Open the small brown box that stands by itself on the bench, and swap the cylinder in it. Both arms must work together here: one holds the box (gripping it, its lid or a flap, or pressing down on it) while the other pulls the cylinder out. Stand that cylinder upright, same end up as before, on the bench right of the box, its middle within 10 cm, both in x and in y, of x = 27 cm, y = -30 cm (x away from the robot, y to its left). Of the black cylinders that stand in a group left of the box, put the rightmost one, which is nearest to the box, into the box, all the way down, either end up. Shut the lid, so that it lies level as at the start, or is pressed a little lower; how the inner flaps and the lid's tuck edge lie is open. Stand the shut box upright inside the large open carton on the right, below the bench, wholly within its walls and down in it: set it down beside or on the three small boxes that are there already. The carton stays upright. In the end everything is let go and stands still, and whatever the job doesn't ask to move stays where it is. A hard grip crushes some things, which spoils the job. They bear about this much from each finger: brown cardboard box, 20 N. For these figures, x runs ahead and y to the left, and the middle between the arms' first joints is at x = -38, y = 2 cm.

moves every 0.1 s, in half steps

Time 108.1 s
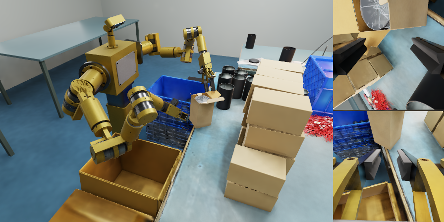C534 R522642447545566560580500440029e457641398 L564643503516575436482566573074e539609619

L506502500
L506502500
L504500501
L504500501
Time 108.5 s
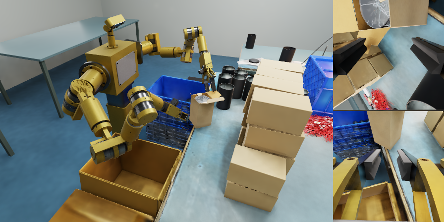C534 R522642447545566560580500440029e457641398 L565643503516575436483566573074e539609619

L506500502
L506502502
L504502501
L504502501
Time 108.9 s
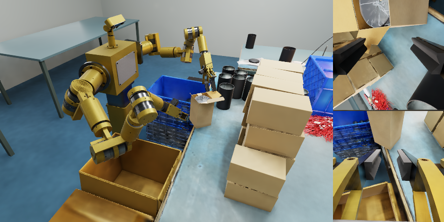C534 R522642447545566560580500440029e457641398 L565643503516575436483566573074e539609619

L506500500
L504500499
hold
hold
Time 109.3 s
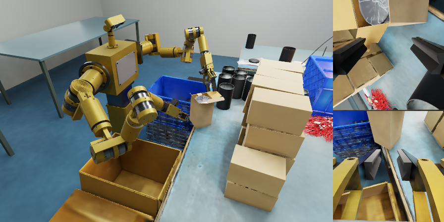C534 R522642447545566560580500440029e457641398 L566644503516575436483566573074e540609619

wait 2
L502502501
L504504501
L504504501
L504506501
L504504501
L504504501
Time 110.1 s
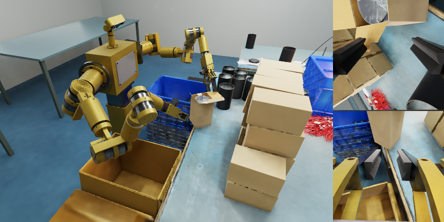C534 R522642447545566560580500440029e457641398 L566644503516575436483566573074e540609620

L504504501
L504504501
L504504501
L504504501
